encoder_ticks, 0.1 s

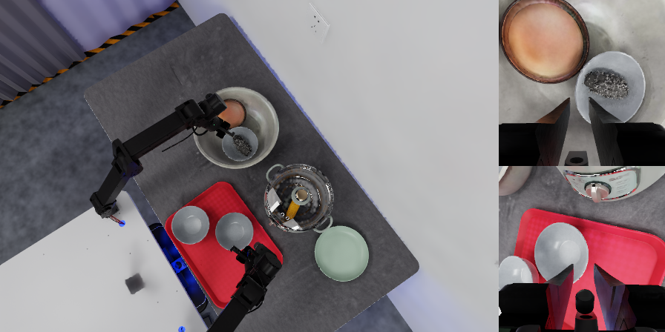R joints 16 101 82 -50 -21 6, 369 -136 141, 22 43 -87, 29 -88 -37, 25. L joints 1 136 131 -67 9 -22, 531 287 110, 32 -15 -94, 33 -91 25, 23. Camera 394 -107 1300, 11 18 -98, 82 -57 -1
2231,3196,2983,1475,1809,2111,25,2055,3592,3543,1283,2151,1794,23

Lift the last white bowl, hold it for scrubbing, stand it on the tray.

2231,3196,2983,1475,1809,2111,26,2047,3610,3534,1284,2137,1767,22
